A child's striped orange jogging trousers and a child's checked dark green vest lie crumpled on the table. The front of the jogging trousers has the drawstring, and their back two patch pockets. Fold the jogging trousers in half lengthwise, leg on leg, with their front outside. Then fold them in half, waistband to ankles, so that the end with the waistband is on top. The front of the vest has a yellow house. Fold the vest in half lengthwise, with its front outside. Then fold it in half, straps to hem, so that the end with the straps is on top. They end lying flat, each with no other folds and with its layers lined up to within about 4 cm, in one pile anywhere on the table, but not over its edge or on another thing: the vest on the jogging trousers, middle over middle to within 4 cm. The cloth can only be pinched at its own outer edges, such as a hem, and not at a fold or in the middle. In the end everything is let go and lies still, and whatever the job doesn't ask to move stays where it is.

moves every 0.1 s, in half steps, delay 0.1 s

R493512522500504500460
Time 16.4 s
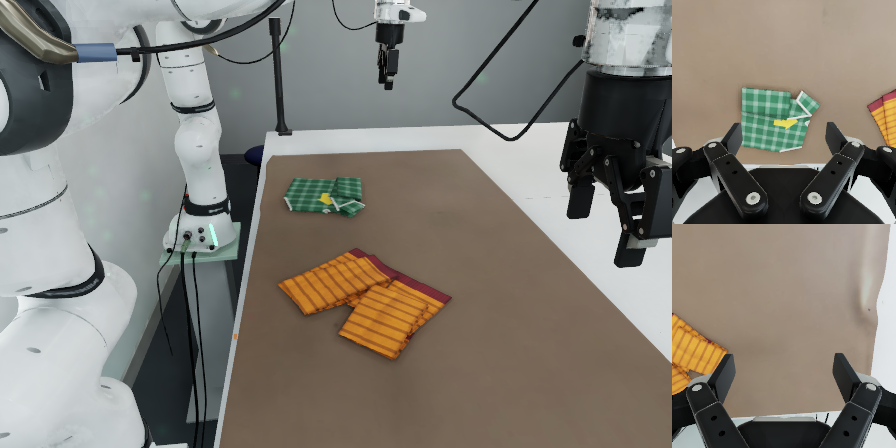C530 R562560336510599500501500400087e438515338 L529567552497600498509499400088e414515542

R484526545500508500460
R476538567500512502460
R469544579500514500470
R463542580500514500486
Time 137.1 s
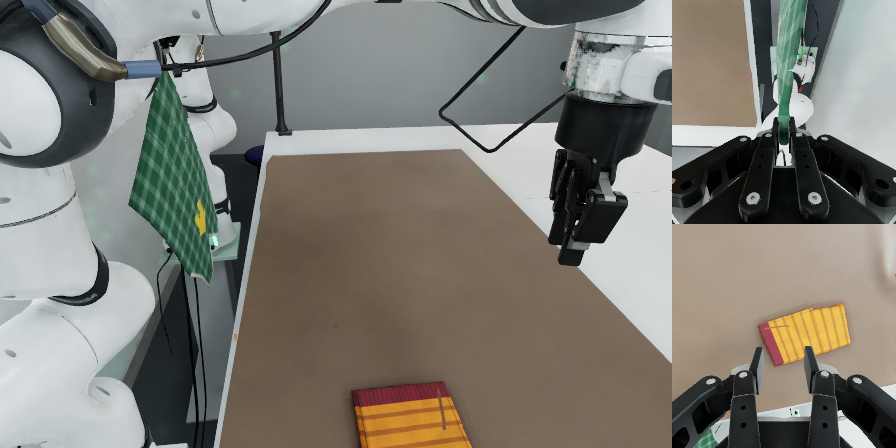C530 R560568347500600499482499402040e442517338 L413534460492587549401500484012e397515525

hold
hold
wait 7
L513522501498500498490
L525542502
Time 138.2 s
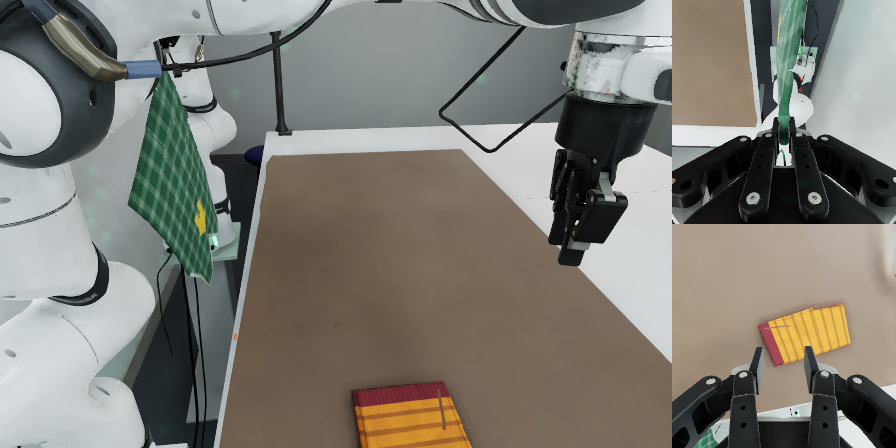C530 R560568347500600499482499402040e442517338 L413534460492587548401500484012e397515525

L539566508495498497490
L544580514495498497490
L541580517495498497490
L546574522495498495490
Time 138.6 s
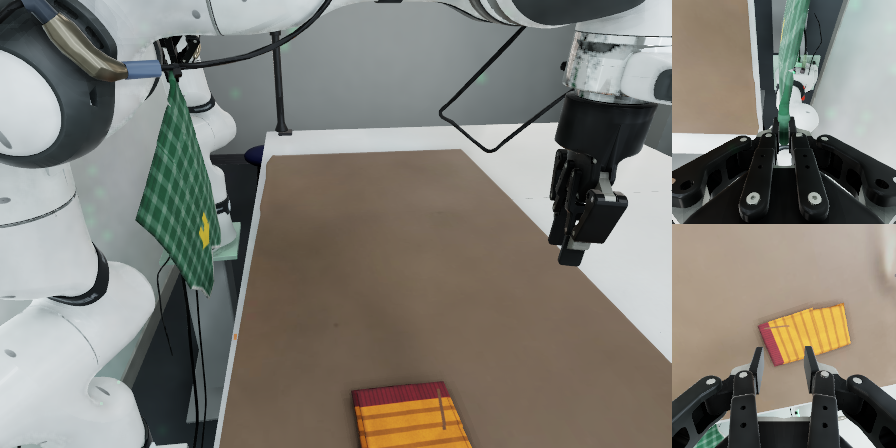C530 R560568347500600499482499402040e442517338 L418541459491588546401499484012e394515528

L552570523493500495490
L556564522493500495490
L567554522493500495490
L574546520491500496490
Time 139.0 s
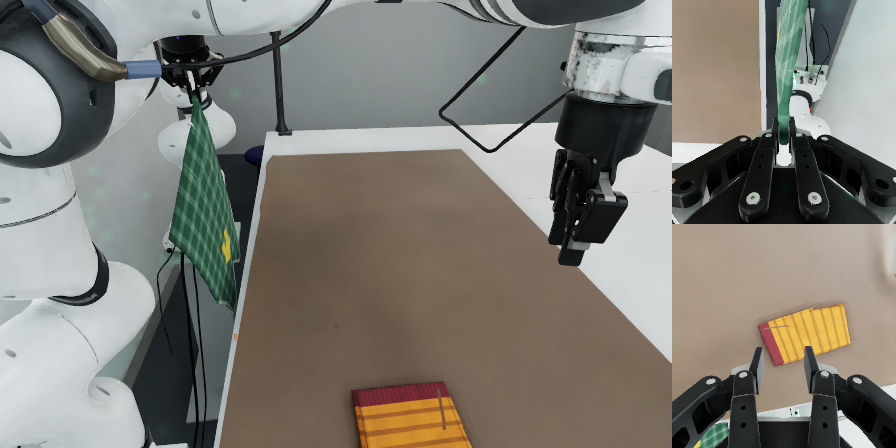C530 R560568347500600499482499402040e442517338 L428552461491590542402499482012e388515532

L576538520491500496490
L582530518492500494490
L586522519494500493490
L586518517494502493490
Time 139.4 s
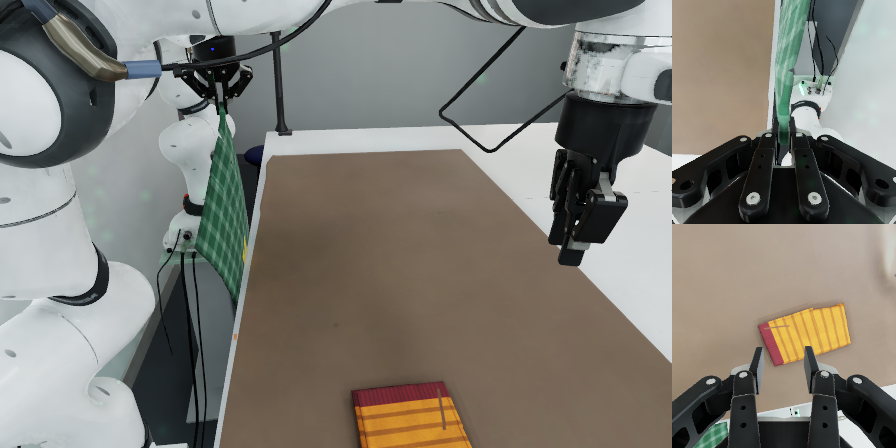C530 R560568347500600499482499402040e442517338 L440558463490593536402497480012e387515534

L590514518496502493490
L594514516496502493490
L591514514496504493490
L594518509496504493490
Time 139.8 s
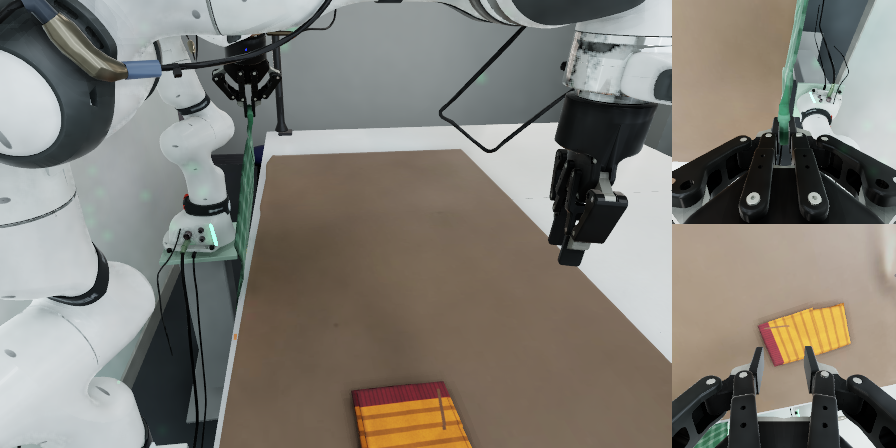C530 R560568347500600499482499402040e442517338 L453560466491595531402498478012e388515534

L596522507499504494490
L595524503499504496490
L597528502499502496490
L600532500499502496490
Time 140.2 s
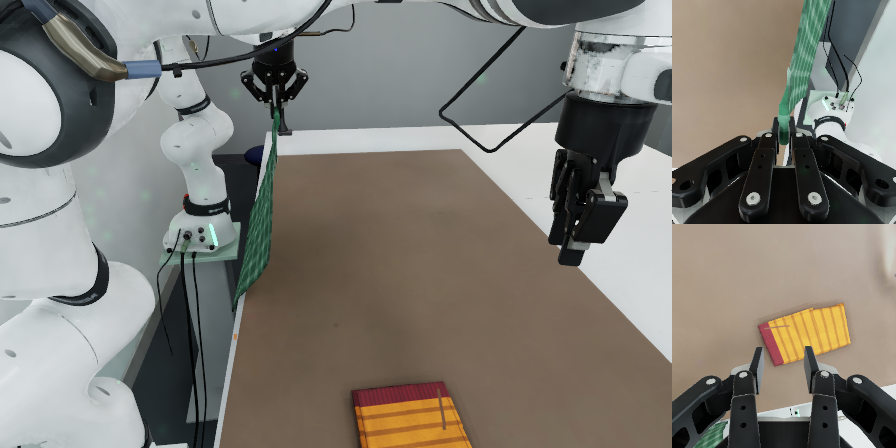C530 R560568347500600499482499402040e442517338 L466562468493596526403499477012e391515534

L597532501499504496490
L597534501500504498490
L598536500498504498490
L596536499498504498490
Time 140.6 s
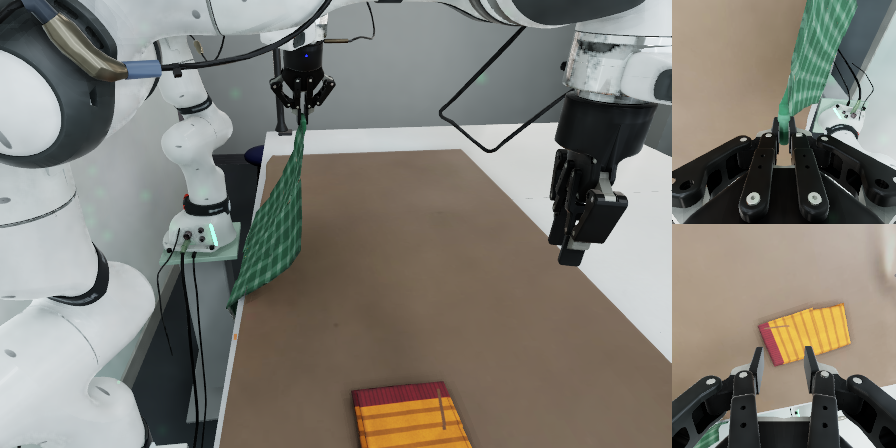C530 R560568347500600499482499402040e442517338 L479566470494597522403499476012e396514533

L598538498499504496490
L598538496499502496490
L595538495499502496490
L597540494498504498490
